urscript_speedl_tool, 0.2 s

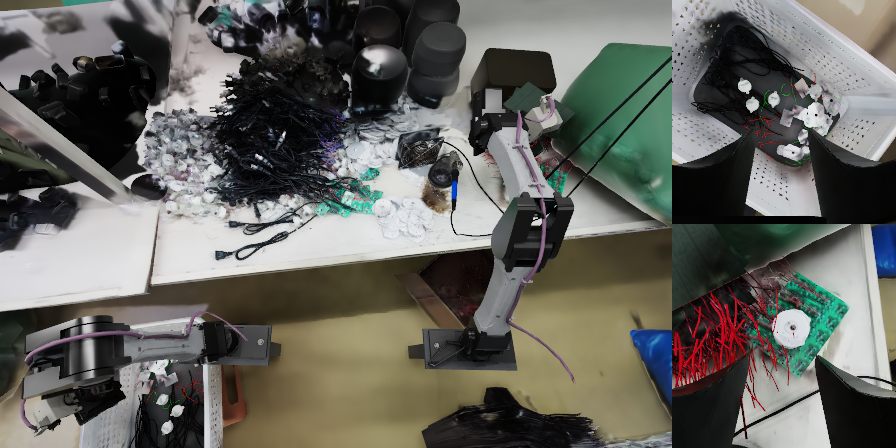R 472 757 493, 90 42 14, 17 -2 -99, 62. L -616 979 -97, -49 73 -47, -69 1 72, 49. Camera 920, -1 93 37, 100 2 0

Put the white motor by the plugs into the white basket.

speedl(in_tool([0.000, 0.000, 0.000, 0.00, 0.00, 0.00]), a=5) # right
rq_move(75) # right
speedl(in_tool([0.003, 0.000, -0.001, 0.00, 0.00, 0.00]), a=5) # left
rq_move(111) # left
